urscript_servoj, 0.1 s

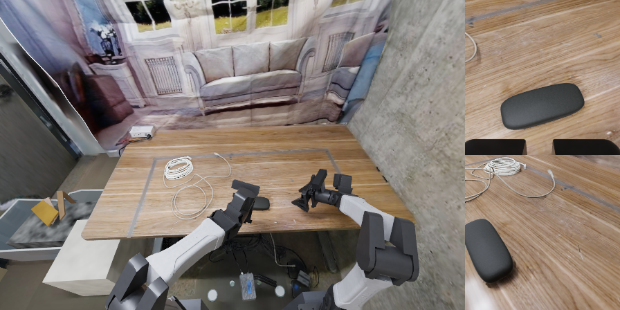R joints -17 99 57 -8 -58 -44, 402 -240 85, 57 71 -41, 77 -64 -3, 74. L joints -42 85 59 -13 -14 -12, 322 4 133, 72 -32 -62, -40 -92 1, 0. Camera -60 62 841, 70 -2 -71, -5 -100 -2
servoj([-0.2987, 1.7299, 0.9979, -0.1469, -1.0146, -0.7675]) # right
rq_move(0) # right
servoj([-0.7382, 1.4911, 1.0297, -0.2254, -0.2484, -0.2044]) # left
rq_move(255) # left

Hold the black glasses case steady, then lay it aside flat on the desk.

servoj([-0.3076, 1.8402, 1.0489, -0.2054, -1.1332, -0.9342]) # right
servoj([-0.7680, 1.5626, 1.0004, -0.1469, -0.2601, -0.2144]) # left
